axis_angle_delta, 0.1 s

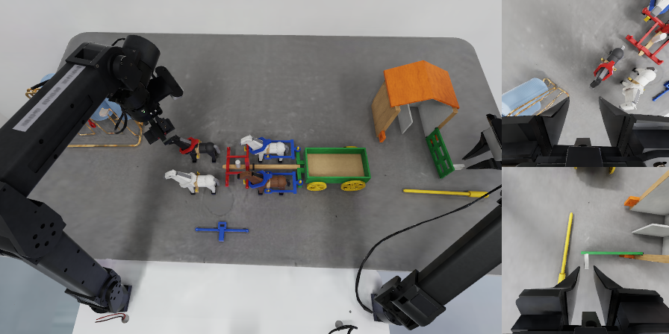R 331 -535 80, 1 37 -93, 99 9 5, 23. L 370 228 159, 20 3 -98, -77 -61 -18, 52. Camera 3 -16 717, 43 3 -90, 3 -100 -2

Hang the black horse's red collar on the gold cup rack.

right position: 0.0 0.0 0.0; gripper: 2.3
left position: -0.3 -1.5 -0.9; rotation: 0.33 0.39 -0.86 10.9; gripper: 5.1
